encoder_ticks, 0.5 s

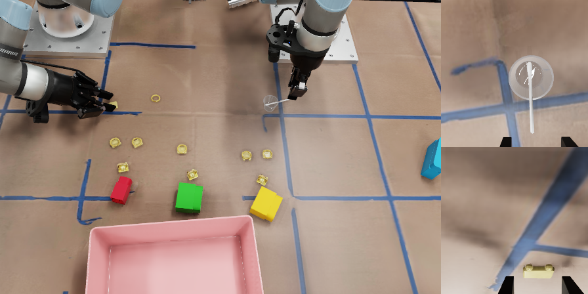R joints 62 -81 143 -114 -58 34, 292 -217 21, -22 72 -66, -96 -28 0, 36. L joints -86 -73 -145 -51 89 103, 294 256 85, 0 -2 -100, -99 16 -1, 36. Camera 866 16 804, -49 6 -87, 2 100 6
2752,1126,3680,749,1391,2430,36,1068,1215,397,1462,3063,3220,36

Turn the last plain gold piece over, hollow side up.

2750,1134,3683,740,1391,2428,30,1068,1215,397,1462,3063,3220,36
